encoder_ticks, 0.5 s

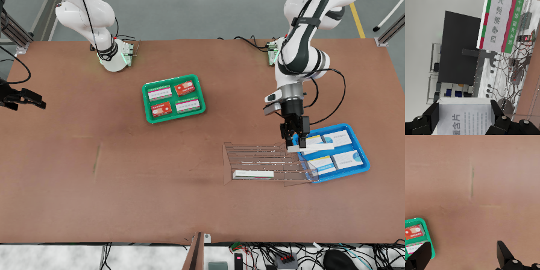R joints 1 0 -5 -92 1 88 -6, 533 -553 452, -8 1 -100, 4 -100 -1, 89. L joints -24 -2 4 -132 140 145 -70, 651 348 360, 98 4 -20, -19 -17 -97, 69. Camera 848 28 1052, -34 -1 -94, 0 100 -1
2054,2044,1987,996,2064,3044,1979,89,1769,2029,2094,551,3637,3695,1255,69

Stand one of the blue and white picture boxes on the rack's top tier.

2054,2044,1987,996,2064,3044,1979,89,1745,2137,2064,636,3718,3554,1285,28
